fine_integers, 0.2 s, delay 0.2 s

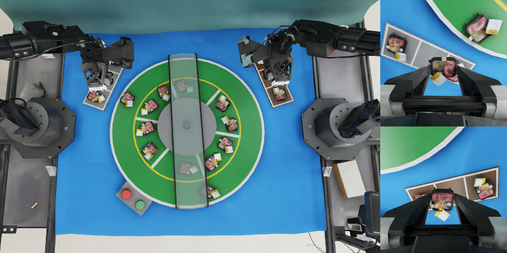R 171 -257 83, -2 -2 -100, 100 8 -2, 36. L 154 263 86, -1 0 -100, -99 -12 1, 41. Camera -174 -7 795, 23 0 -97, 0 -100 0
17103,-25750,8322,-21317,-23063,408,3576,15379,26296,8568,23417,-20844,-190,4130

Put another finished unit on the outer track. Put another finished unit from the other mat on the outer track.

15365,-24755,8315,-23546,-20765,402,0,15064,25618,8497,23332,-20938,-174,29
